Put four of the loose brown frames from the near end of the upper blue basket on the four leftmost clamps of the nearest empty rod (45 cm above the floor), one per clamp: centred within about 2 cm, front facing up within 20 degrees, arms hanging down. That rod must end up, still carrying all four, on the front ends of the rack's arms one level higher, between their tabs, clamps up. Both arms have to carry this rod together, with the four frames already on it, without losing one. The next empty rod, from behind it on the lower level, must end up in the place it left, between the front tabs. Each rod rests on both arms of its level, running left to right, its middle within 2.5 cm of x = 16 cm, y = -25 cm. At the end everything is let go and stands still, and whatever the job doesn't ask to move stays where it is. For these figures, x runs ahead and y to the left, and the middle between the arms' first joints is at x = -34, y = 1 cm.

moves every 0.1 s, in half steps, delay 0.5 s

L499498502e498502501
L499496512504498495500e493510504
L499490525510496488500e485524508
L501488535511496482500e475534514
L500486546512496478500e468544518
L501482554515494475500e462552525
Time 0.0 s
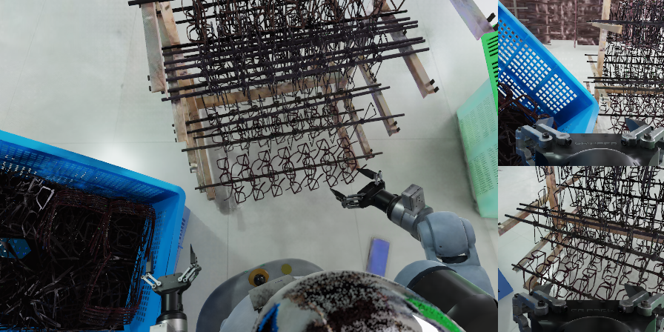C569 R565710317449559563578500563104e609670181 L446712273484533593598495519104e476654121

L504482561516494471500e456558531
L508484569515496467500e448560539
L509486573514498464500e442562546
L515488575512500464500e438562551
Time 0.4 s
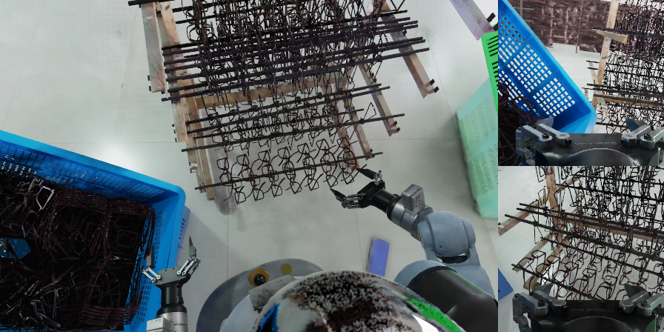C569 R565710317449559563578500563104e609670181 L445709280484528595596481522104e472660124

L518490576510502463500e434558558
L522494577506506462500e430554564
L525498575504508464500e429548569
L527500574501508465500e426542573
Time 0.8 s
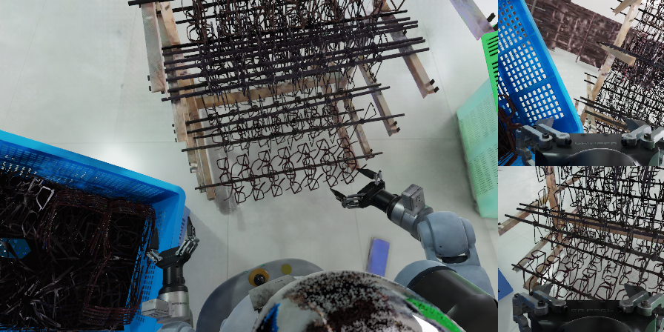C569 R565710317449559563578500563104e609670181 L446706294486521597587455522104e462671131

L532506571495508465500e425534577
L533506567492510469500e427526577
L533506559491512473500e430516574
L529512552490512476500e432508572
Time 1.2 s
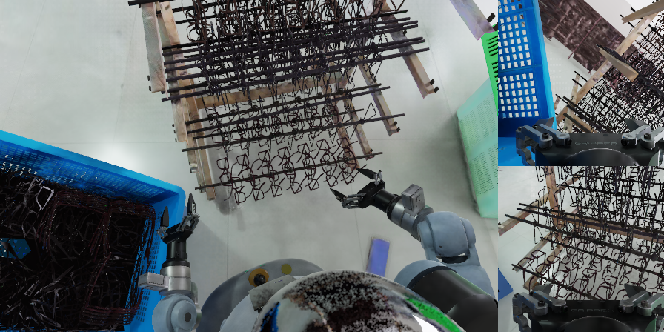C569 R565710317449559563578500563104e609670181 L450704309494519598570431517104e448682144

L526514547487512478500e435502569
L522514539485512479500e441496564
L518510532486510484500e446492560
L513512527487508488500e452488553
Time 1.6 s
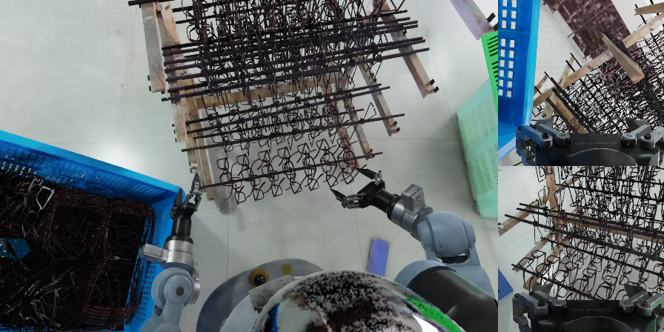C569 R565710317449559563578500563104e609670181 L456706322506525597551416518104e433687159

L511512522486506490500e458486546
L508510517488506490500e465486538
L505506512491506493500e472488527
L500508506493504496500e480490519
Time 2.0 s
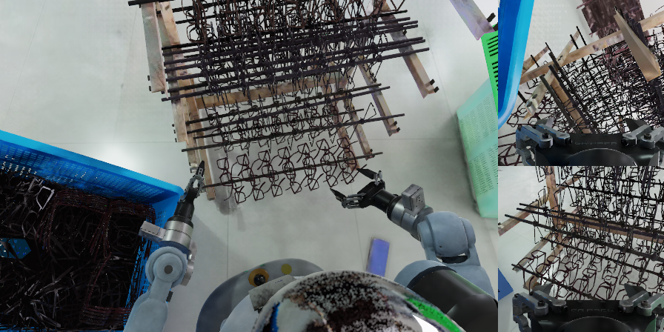C569 R565710317449559563578500563104e609670181 L462709330519532593538411524104e421687172

L501504504e489494511
Le495498505
hold
hold
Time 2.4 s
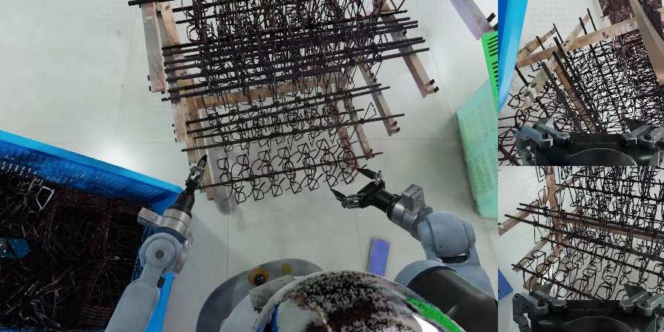C569 R565710317449559563578500563104e609670181 L464711333525539589533410530104e414685179

hold
hold
hold
hold
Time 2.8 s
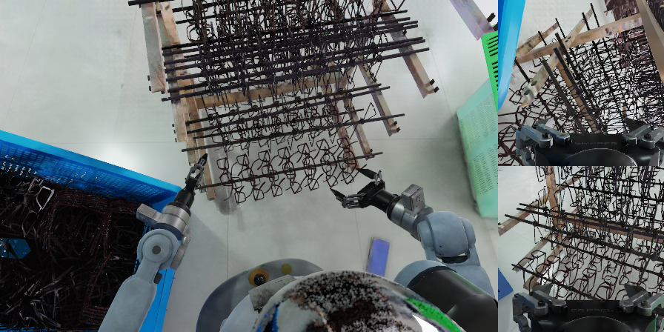C569 R565710317449559563578500563104e608670181 L464711334527540588532410531104e412684181

R508504508498508506460 L499504504499498498460
R516506519494514513460 L500506506495496495460
R528510533492524521460e501514513 L505508512494494492460
R540512544491532525460e498516514 L506508516494492492460
R542522543488534528464 L505512518493490490465
R540520549489536532477 L507514519493490488478
R546518552489538532491e508516525 L507514519493490490492
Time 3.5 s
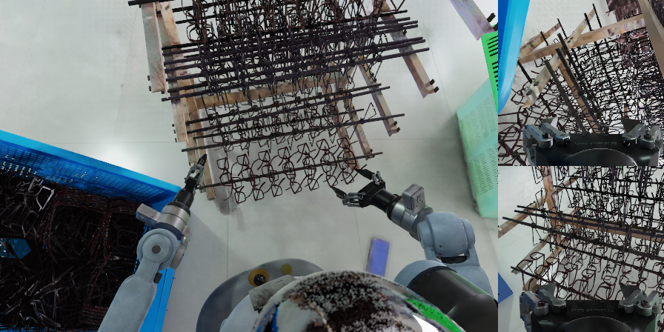C569 R566711319449558564580505559074e607672182 L463713334526541587530411533073e413685182

R548518551487538532500e530502525 L505516518491490489500
R543526545486536529500 L507514521491490487500
R541524547488536530500 L505514520493490490500
R539520548489536532500e493528533 L505512520493490490500
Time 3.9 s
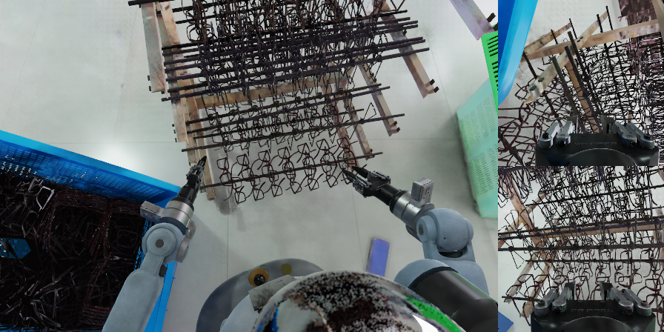C569 R573713328454552572589528536028e605677185 L464715338523544587521411540029e416689186

R540520549487536532500e488532536 L507514521493490488500
R540520551487536532500 L507514521493490488500
R539516552489538532500 L505516520491490489500
R544516552489538532500e476536547 L504514522491490489500
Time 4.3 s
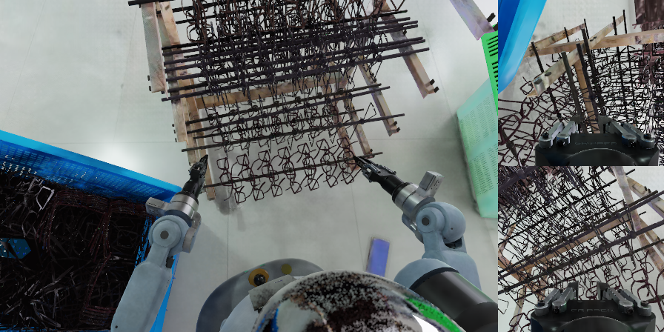C569 R582716339464549579586551507026e604682191 L465719342520548585511413547027e421693190

R542514551489538532500e499524548 L504512522493488488500
R540520549488536530500 L502514521493488488500
R536518551489536532500 L505516520491490489500
R542516551489538532500e498520558 L503514526495494495500
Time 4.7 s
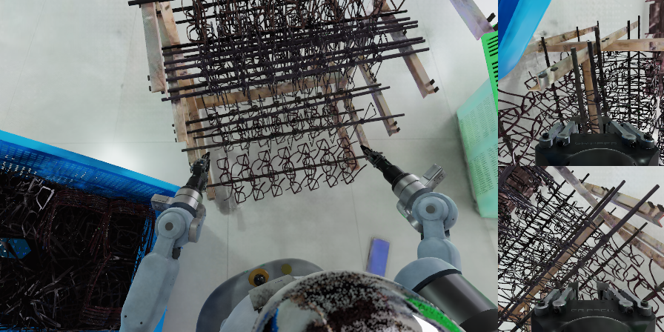C569 R591720350476550583566571476026e598691201 L466723346518553583499416554027e427696196

R542514551489538532500e517510557 L505514528
R535524553492528523500 L505518526
R528530562493520517500 L507518527
R524532556495510511500e521502558 L506514522
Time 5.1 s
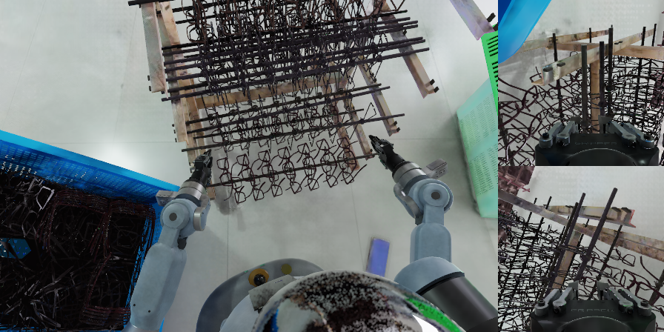C569 R598723360486553584542580457026e595696211 L466727349516557581489420559027e431698200

R518526553e533494545 L505512518
R514526533 L504506514
R505518520 L504502509
R502508509 L503498505
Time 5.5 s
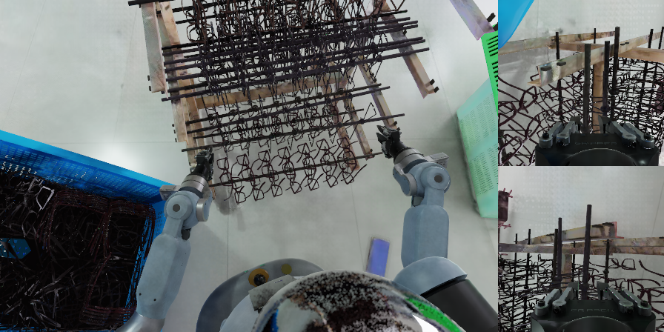C569 R606727371495557582516582445026e595699223 L467730354516557581488420559027e433699205

R501502504 L503498503
L503496503
L503496503
L503496503
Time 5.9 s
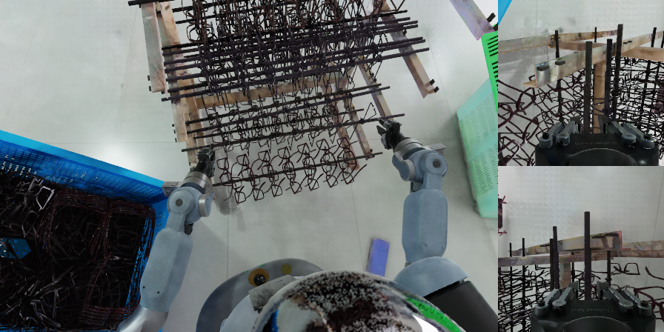C569 R608731379495557582514582444026e598700230 L467732357515557581488420559027e434700207

hold
hold
hold
hold
R501508511 L506512508
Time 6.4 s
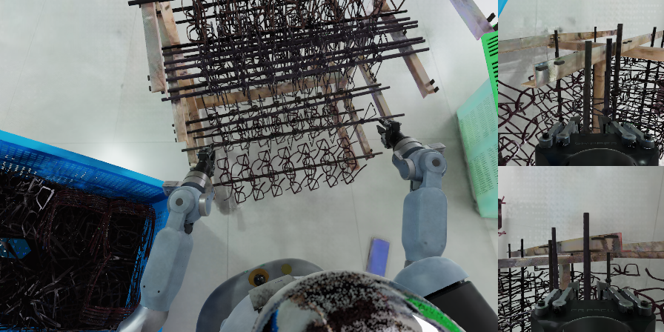C569 R609731379495557582514582444026e598700232 L468732357516557581488420559027e435700208

R502516521 L512522516
R499520525 L513526520
R500520523 L508524523
R500514515 L501516517
R500510508 L500510508e488494513
R499504504 L499504504e486494506
L496502499
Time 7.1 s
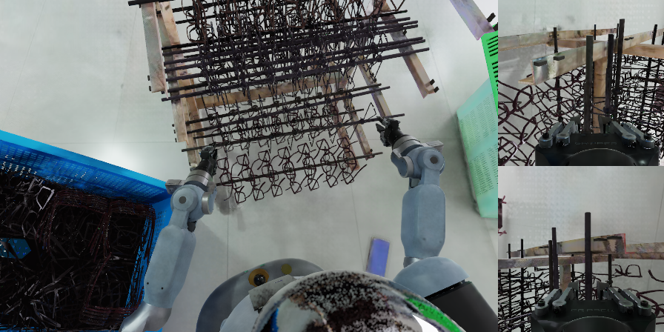C569 R609733383495557582514582444026e598700234 L470735360516556581488420558027e436700210

L497502497
L496502499
L498502499
hold
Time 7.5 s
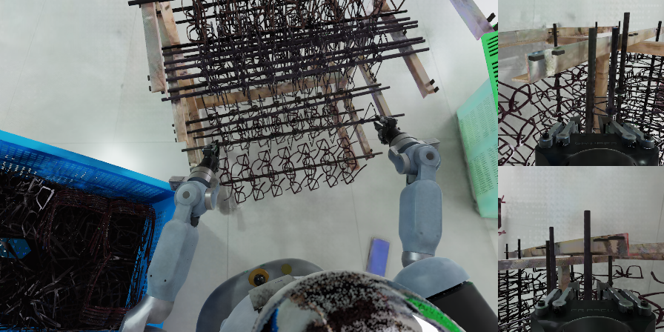C569 R608735385495557582514582444026e598700237 L471736363516556581488420558027e437700212

hold
R500500500500500500473 L498502499500500500473
R500500500500500500473 L500502500500500500473
R500500500500500500485 L500500500500500500485
R500500500500500500488 L501502498498500499489
R500500500500500500488 L501502498498500499489
R500500500500500500488 L501502498500500500489
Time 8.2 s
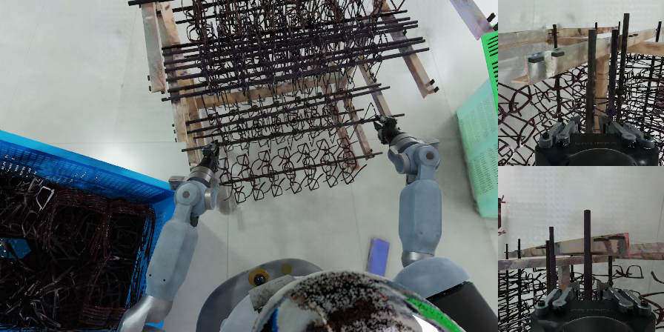C569 R608735385495557582514582444015e598700237 L470737363516556581488420558016e436700213

hold
hold
hold
hold
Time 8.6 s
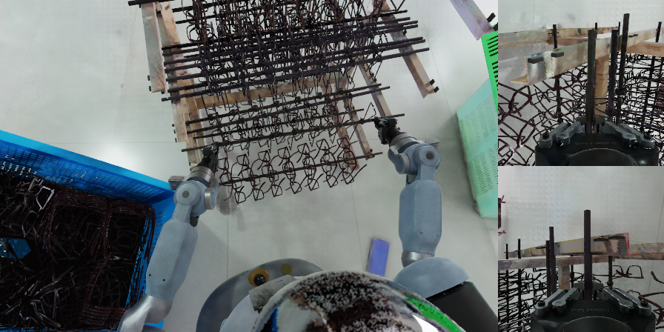C569 R608735385495557582514582444013e598700237 L470737363516557581488420558013e436700212

R501500498 L503500490
R501500498500496500490 L503500480500496500490
R501500496 L506502472
R504502495500494500490 L509500467500496500490
R501502496 L508500473500496500490
R503502497 L509500482
L504500493e490496499
L503500497e489496503
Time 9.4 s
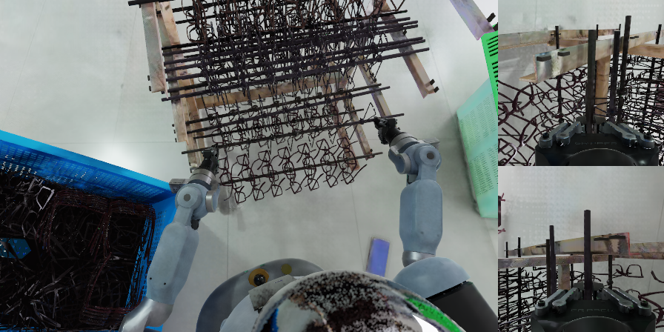C569 R608735385493557582515582444013e599700237 L470737360514556581487420558013e436700210

hold
hold
hold
R502500499500498500514 L502500501500500500515
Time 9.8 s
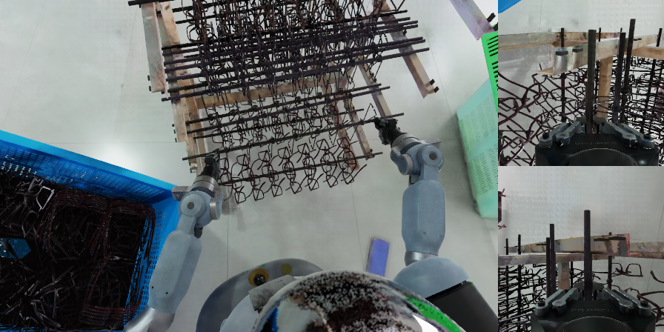C569 R608735385492557582516582445013e600699236 L471737356512556582485420558013e436701206

R501500498500498500514 L502500501500500500515
R500500500500500500511 L502500501500500500512
hold
hold
hold
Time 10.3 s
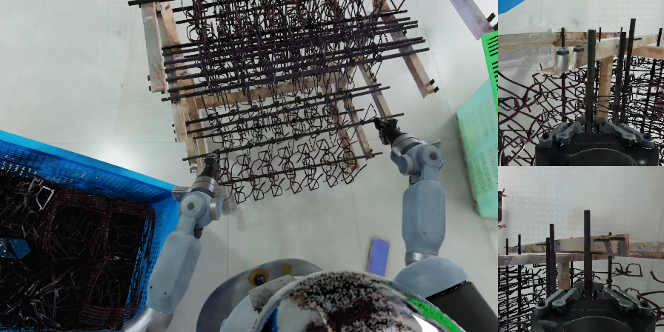C569 R608735384491557582516582445014e600699236 L471737356512556582485420558014e435700206

hold
hold
hold
R500494492 L498492491
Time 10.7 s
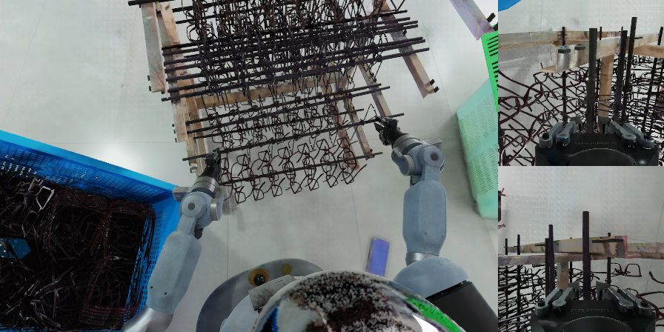C569 R609736384491557582516582445025e600699235 L472737355512557582486420558026e435700205

R500488484 L497484481
R508476465 L483466464505500505500
R509468453 L469452456509498513500
R506466456 L443438472521498529500
R502472463 L430432489532500542500
R501480475e514490471 L430434491533504546500
R503488482e516490480 L437434487531506546500
R503494490 L444428484529508545500
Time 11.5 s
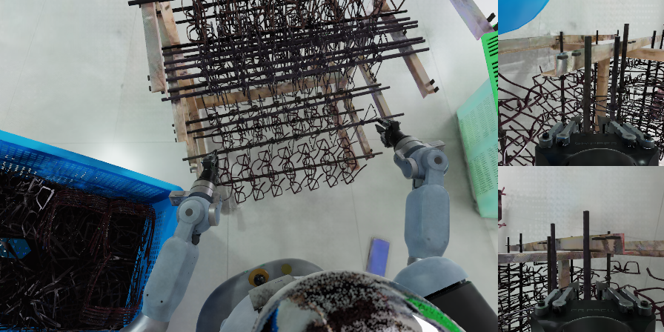C569 R609731378491557582516582445025e600699231 L467731350509555583489417555026e431698201

L453432483529510545500
L462432481528514547500
R504502499 L469438477524516548500
L478440473522520548500
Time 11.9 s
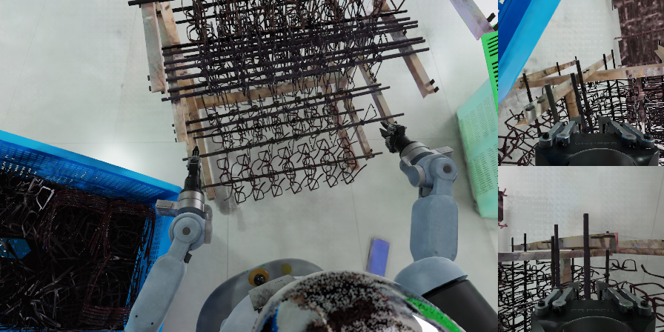C569 R609727373491557582516582445025e602697226 L452715348495533594519408533026e422693192

L485442471520522547500
L492452469518524549500
L499454466518526549500
Re511494497 L502464463514526547500
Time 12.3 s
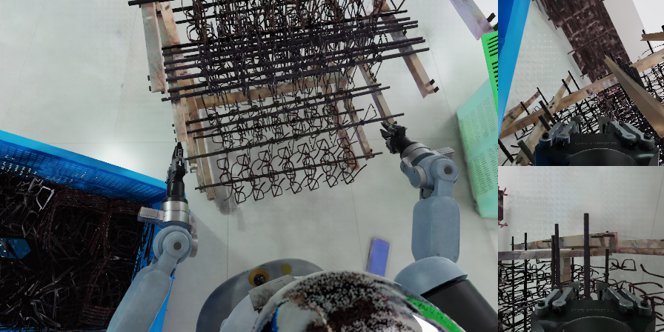C569 R609727372491557582516582445025e602697225 L443699344496510599553416510026e411684186

Re511494497 L502470461511526549500
R496502499 L505476458509530548500
R496502499 L508482455507530548500
L505492452505530549500
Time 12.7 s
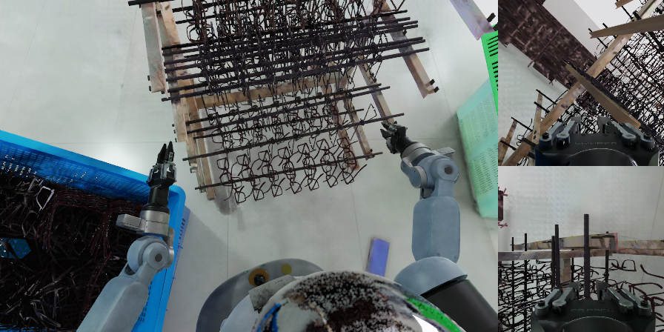C569 R609727373491557582516582445025e603697225 L442687338513496599579440487026e400671180

L508498450501532548500
L504506447499532548500
L503510445497532547500
L496518441493530548500
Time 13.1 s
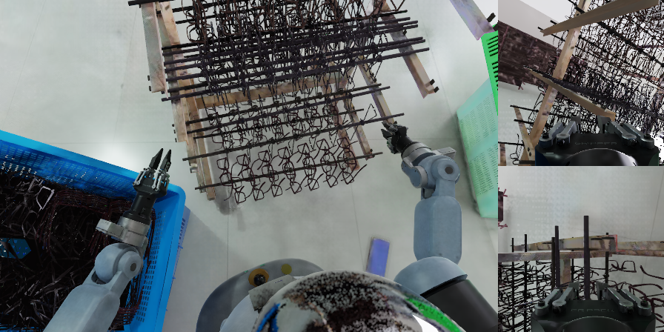C569 R610727372491557582516582445025e604696224 L444683328535497594590473465026e392655176

L492520438493530548500
L488526432489532547500
L482530431487530546500
L471530432485528548500
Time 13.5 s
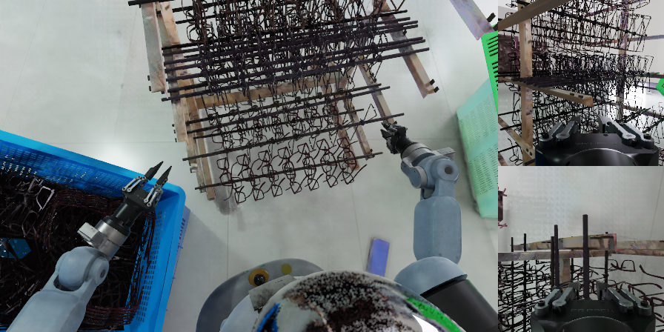C569 R609727372491557582516582445025e604696224 L446685316555514582583504444026e387639174

L470534427483528547500
L460530427481526547500
L455532423479526546500
L447528423479524546500
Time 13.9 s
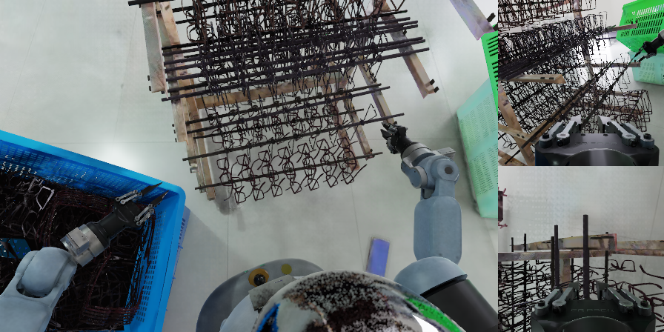C569 R609727372491557582516582445025e604696224 L443692302563541566562525426026e385624171

L443526422477522545500
L437520422476522547500
L433518421474520547500
L426512421474518547500
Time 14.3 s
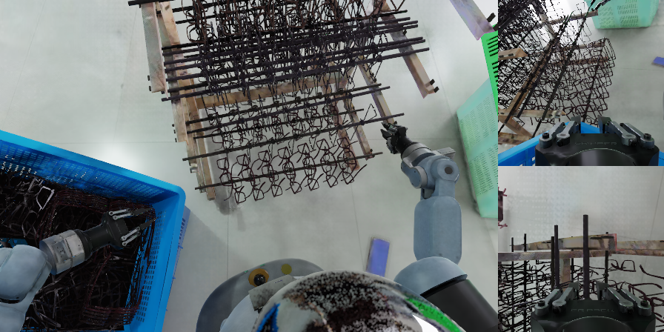C569 R609727372491557582516582445025e604696224 L434700285554570546535530411026e386613168

L425508419473516546500
L434502430476512541500
L446498441480510534500
L459498453484506527500
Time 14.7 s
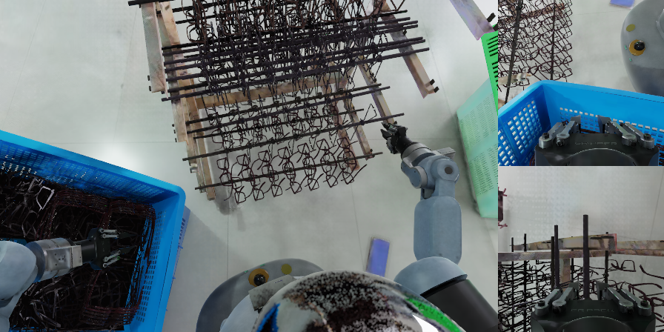C569 R609727372491557582516582445025e604696224 L419706268531592523511521403026e388606167

L470498467488504520500e503466511
L484498477493504510500e505466512
L487500486494502507500
L496502493
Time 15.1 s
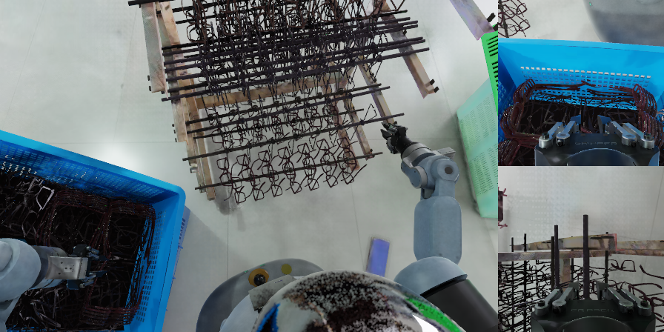C569 R609727372491557582516582445025e604696224 L403706253502600505497505400026e389600167

Le501490504
Le503488503
L499500496
hold
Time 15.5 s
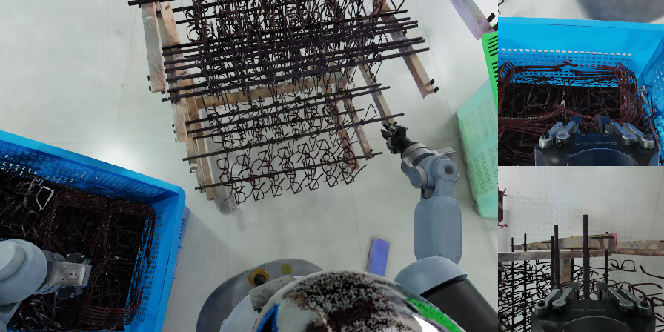C569 R609727372491557582516582445025e604696224 L398705248492600499495499400026e389596168

hold
hold
hold
L500504485500500500487
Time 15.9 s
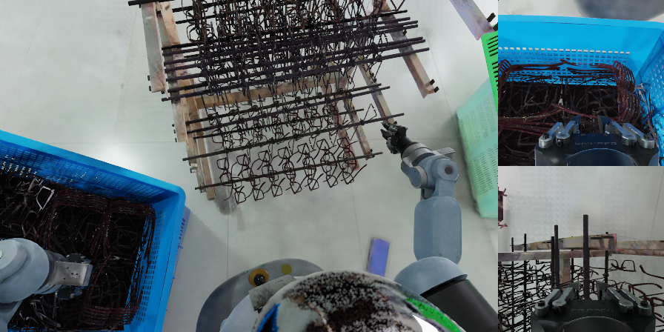C569 R609727372491557582516582445025e604696224 L398706248491600499495498400026e390595169

L497506472500500500487
L495510451500500500491
L494512438
L497516431
L497520437
L498524456
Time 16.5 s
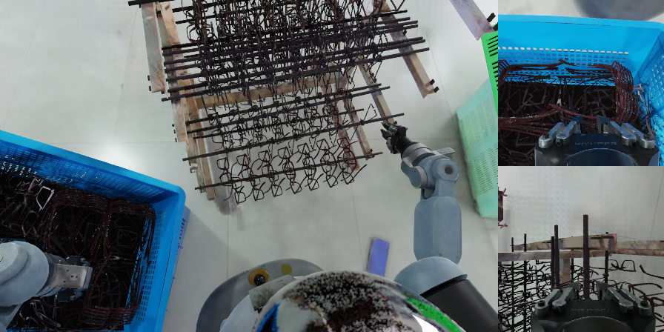C569 R609727372491557582516582445025e604696224 L398706245491600499495498400016e392590168

L499524475
L499518487
L500512492
L501506496
